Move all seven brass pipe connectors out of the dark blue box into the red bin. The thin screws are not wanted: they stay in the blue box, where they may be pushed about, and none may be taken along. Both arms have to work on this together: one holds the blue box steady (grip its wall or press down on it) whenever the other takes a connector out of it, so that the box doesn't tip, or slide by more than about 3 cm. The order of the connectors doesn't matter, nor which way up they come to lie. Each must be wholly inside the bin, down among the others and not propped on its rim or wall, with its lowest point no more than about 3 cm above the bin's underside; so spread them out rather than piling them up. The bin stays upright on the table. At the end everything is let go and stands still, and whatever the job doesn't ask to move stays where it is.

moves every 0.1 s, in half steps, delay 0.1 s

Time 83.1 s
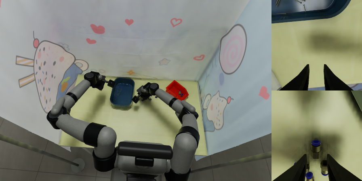C561 R518790397500600499430501572031e570707329 L442761400499600501478501402022e415682317

hold
hold
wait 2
R504506502500504500500
R506512504500506500500
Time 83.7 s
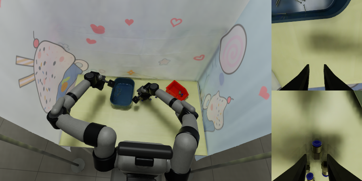C561 R518791397500600499431501572031e570707329 L442761400499600501478501402022e415682317

R506516504
R502516502
R500516502
R498516502
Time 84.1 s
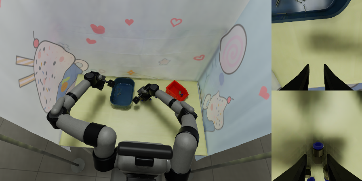C561 R519794397500600499432501573031e569709329 L442761400499600501478501402022e415682317

R500508502
hold
hold
hold
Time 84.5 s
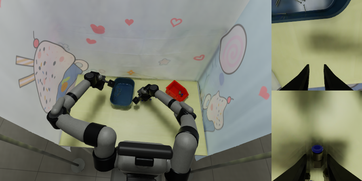C561 R519796397500600499432501574031e568710329 L442761400499600501478501402022e415682317

R500500500500500502469
R500500500500500500469
R502500500500500500484
R502500500500500500484
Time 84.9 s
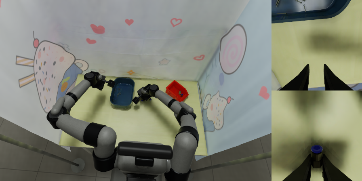C561 R519796398500600499432500573017e569709329 L442761400499600501478501402022e415682317

R502500500500500500484
R500484500
R500470500
R502452500
R508440501
R529426506
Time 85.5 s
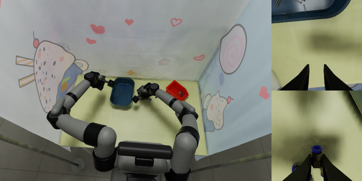C561 R518789398498600500431499573017e571707329 L442761400499600501478501402022e415682317

R549416510502502496490
R598438527508502495490
R631462538514502497490
R652486540524502498490
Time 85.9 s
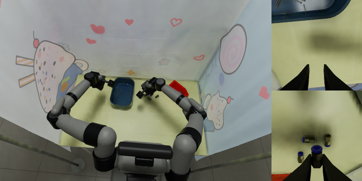C561 R529776401499600504431497572017e579699327 L442761400499600501478501402022e415682317

R649494537532500498490
R643492537534500497490
R641494535532500498490
R631496532530500498490
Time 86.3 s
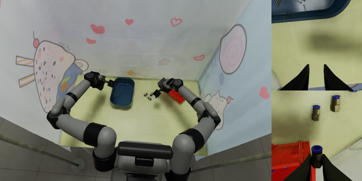C561 R557774410499597526431481570017e592695319 L442761400499600501478501402022e415682317

R625498528528502498490
R592500519520500498490
R563502511512500497490
R527500506
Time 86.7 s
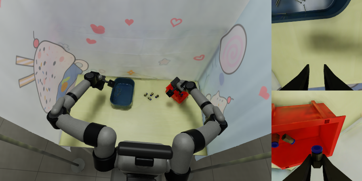C561 R579773415501591542431470566017e597694314 L442761400499600501478501402022e415682317

R504498502
hold
hold
R498518506498500496490
R497540512495502490490
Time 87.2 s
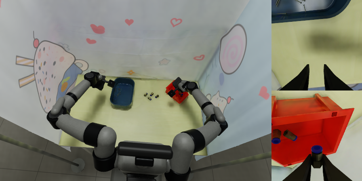C561 R581774416502590543430470565017e596695315 L442761400499600501478501402022e415682317

R491560515491502489490
R485570513489502487490
R489556515493500492490
R489542515
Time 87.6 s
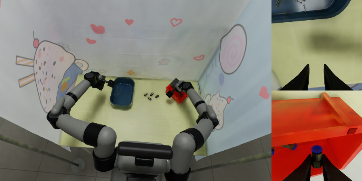C561 R582785419510591539429479567017e590700320 L442761400499600501478501402022e415682317

R497532514
R499530514
R492520507
R488510501
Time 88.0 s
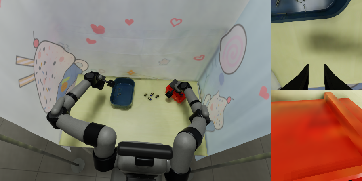C561 R583791421511592538429480568017e584704324 L442761400499600501478501402022e415682317

R492502501
R494500502
R496500502
R496498502
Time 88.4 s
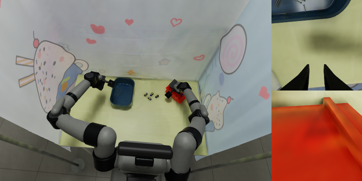C561 R581792422510592538429480567017e583705325 L442761400499600501478501402022e415682317

hold
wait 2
R500500500500502500515
R500500500500502500515
R502500500500500500513
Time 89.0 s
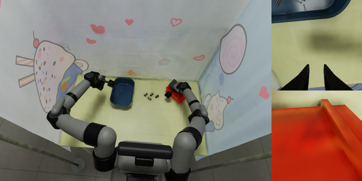C561 R581792422510592538429480567023e582705325 L442761400499600501478501402022e415682317

hold
hold
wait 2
R498486494
R497474488
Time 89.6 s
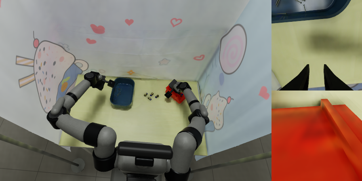C561 R581791422509592539429479567030e583704324 L442761400499600501478501402022e415682317

R503462484
R511452483
R498432480496502496500
R484418473494502498500
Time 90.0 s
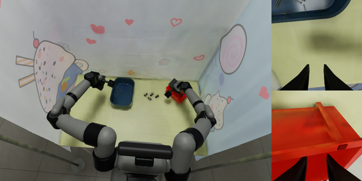C561 R579784418508592538429479567030e589700321 L442761400499600501478501402022e415682317

R440434477486500501500
R410462477476500502500
R374486478470496506500
R350496477471494508500
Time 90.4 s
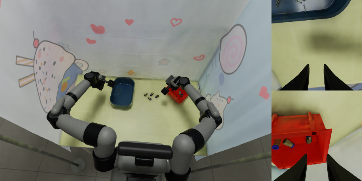C561 R567772414508596526430486570030e590694320 L442761400499600501478501402022e415682317

R354500479473496508500
R364502480473498508500
R370518482476498506500
R372530484480496506500
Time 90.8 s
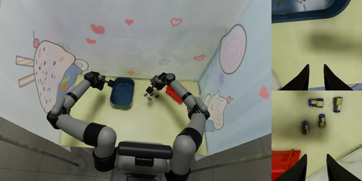C561 R539773410502600507429496570030e578697328 L442761400499600501478501402022e415682317

R406556483486496503500
R445574486492498501500
R479566492
R490550495
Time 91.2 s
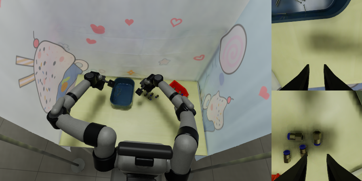C561 R524783408501600499429501570030e566703333 L442761400499600501478501402022e415682317

R490534499
R490528501
R492518499
R494508496
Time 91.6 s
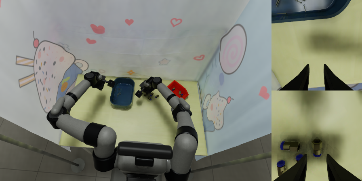C561 R524790408500600499429501570030e562706333 L442761400499600501478501402022e415682317

R494502498
R494500498
R496500498
R496500498
R496502498
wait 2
R498502498500494500500
R498504498500490500500
R498506498500490500500
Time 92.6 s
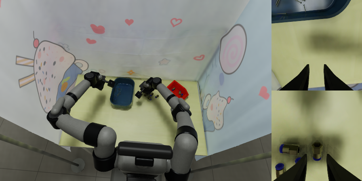C561 R523791407500600499427501568030e561706333 L442761400499600501478501402022e415682317

R502504500500490500500
R502504500500490500500
R500504500500490502500
R500510500500494502500
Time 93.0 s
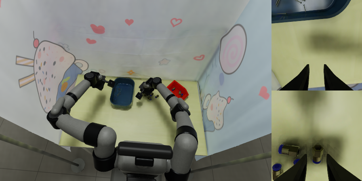C561 R522792407500600499422501562030e560706334 L442761400499600501478501402022e415682317

R500514500
R500520496
R498520498
R500512500
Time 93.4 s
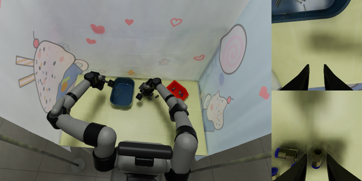C561 R522795407500600499421500561030e558707334 L442761400499600501478501402022e415682317

hold
hold
hold
hold
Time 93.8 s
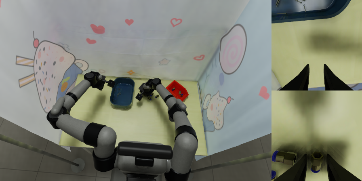C561 R522796407500600499421500561030e557707334 L442761400499600501478501402022e415682317

hold
hold
hold
R500500500500498500470
R500500500500498500470
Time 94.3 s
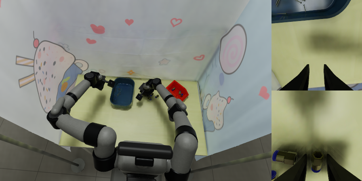C561 R522796407500600499420500560024e557707334 L442761400499600501478501402022e415682317

R500498500500500500483
R500498500500500500484
R502500500500500498484
R500492500
R500482498
R502474500
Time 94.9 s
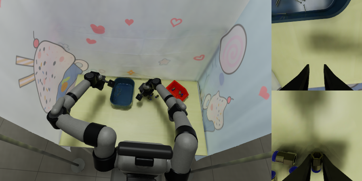C561 R521795406499600499420500559017e558707334 L442761400499600501478501402022e415682317

R512470503
R514456503
R510442499
R539426505502504498490
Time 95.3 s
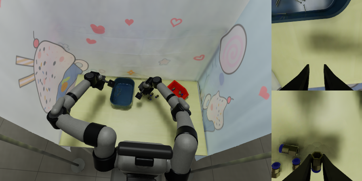C561 R521788406498600499419500559017e562705333 L442761400499600501478501402022e415682317

R569418507504506496490
R621446509506510494490
R649474509508512493490
R659492506512512495490
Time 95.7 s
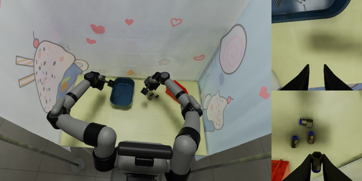C561 R535774408500600503422498562017e574698330 L442761400499600501478501402022e415682317

R653490504516512495490
R645488503518510495490
R645486505517510493490
R633500506515510493490
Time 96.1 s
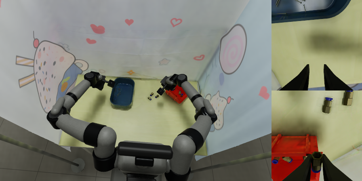C561 R564773410502599514427492568017e588694323 L442761400499600501478501402022e415682317

R613512507516508495490
R565546509510504499490
R531578506
R502580504
